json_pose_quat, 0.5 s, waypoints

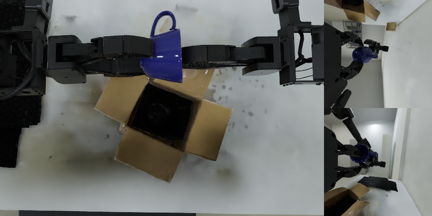R 309 12 285, -10 99 -14, 8 -13 -99, 33. L 299 71 304, 8 -95 31, 7 32 95, 66. Camera 134 212 925, 13 -25 -96, 5 -96 26
{"right": {"position": [0.309, 0.012, 0.285], "rotation": [0.657, -0.751, -0.062, 0.010], "gripper": 0.033}, "left": {"position": [0.299, 0.071, 0.304], "rotation": [0.810, 0.584, 0.056, -0.005], "gripper": 0.066}}

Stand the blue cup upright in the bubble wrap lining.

{"right": {"position": [0.308, 0.018, 0.283], "rotation": [0.657, -0.751, -0.060, 0.011], "gripper": 0.000}, "left": {"position": [0.300, 0.071, 0.304], "rotation": [0.810, 0.583, 0.056, -0.005], "gripper": 0.047}}
